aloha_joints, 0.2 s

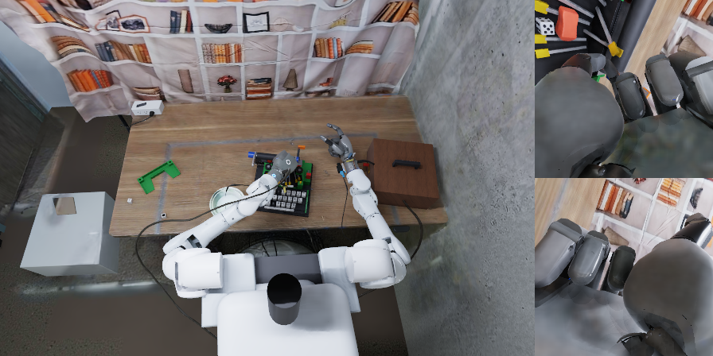R joints -50 -35 -18 -77 39 15 4, 652 -240 169, 48 87 8, -81 41 42, 95, tips -60 -111 232, -64 -227 231, -14 -138 140, 5 -143 133, 20 -150 124. L joints 34 31 56 -114 88 9 -34, 519 -67 116, 44 13 -89, 83 -44 34, 0, tips -56 163 213, -58 169 213, -32 150 130, -9 154 129, 2 168 111. Camera -173 44 1332, 47 -2 -88, -6 -100 -1
[0.601, 0.537, 0.977, -1.993, 1.537, 0.161, -0.592, 0.00, -0.056, 0.163, 0.213, -0.058, 0.169, 0.213, -0.032, 0.150, 0.130, -0.009, 0.154, 0.129, 0.002, 0.168, 0.111, -0.879, -0.609, -0.315, -1.352, 0.682, 0.257, 0.077, 1.00, -0.060, -0.111, 0.232, -0.064, -0.227, 0.231, -0.014, -0.138, 0.140, 0.005, -0.143, 0.133, 0.020, -0.150, 0.124]

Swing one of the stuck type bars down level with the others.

[0.662, 0.493, 0.962, -1.978, 1.525, 0.255, -0.595, 0.00, -0.057, 0.163, 0.213, -0.058, 0.169, 0.213, -0.032, 0.150, 0.130, -0.009, 0.154, 0.129, 0.002, 0.168, 0.111, -0.879, -0.609, -0.315, -1.352, 0.682, 0.257, 0.077, 1.00, -0.060, -0.111, 0.232, -0.064, -0.227, 0.231, -0.014, -0.138, 0.140, 0.005, -0.143, 0.133, 0.020, -0.150, 0.124]
